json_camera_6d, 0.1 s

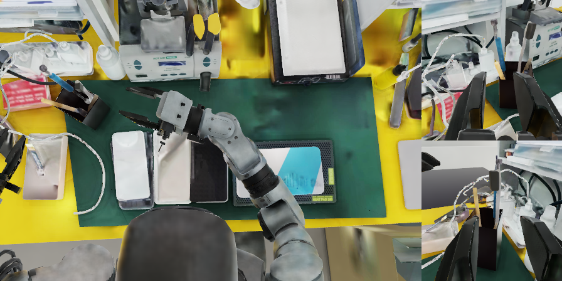R -144 -68 704, -96 -28 -1, 28 -95 13, 35. L -327 -4 663, 38 -87 31, 91 42 5, 25. Camera 854, 3 -12 -99
{"right": {"position": [-0.144, -0.068, 0.704], "rotation": [0.049, -0.126, -0.991, 0.279, -0.951, 0.134], "gripper": 0.035}, "left": {"position": [-0.327, -0.004, 0.663], "rotation": [0.175, -0.266, -0.948, 0.907, 0.419, 0.050], "gripper": 0.025}}

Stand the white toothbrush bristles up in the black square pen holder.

{"right": {"position": [-0.145, -0.066, 0.692], "rotation": [0.070, -0.109, -0.992, 0.264, -0.957, 0.124], "gripper": 0.036}, "left": {"position": [-0.327, -0.004, 0.663], "rotation": [0.176, -0.268, -0.947, 0.907, 0.418, 0.050], "gripper": 0.026}}
